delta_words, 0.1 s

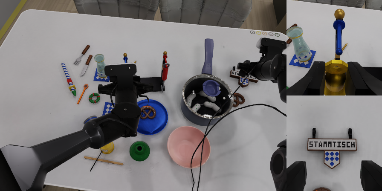R 384 597 431, 15 84 52, 96 0 -27, 61. L -55 549 380, -7 49 87, 100 3 6, 21. Camera 698, 0 87 50, 100 0 0

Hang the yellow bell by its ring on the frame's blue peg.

R right 0 close 1 L right 2 up 10 away 4 tipaway 1 tipright 1 close 21
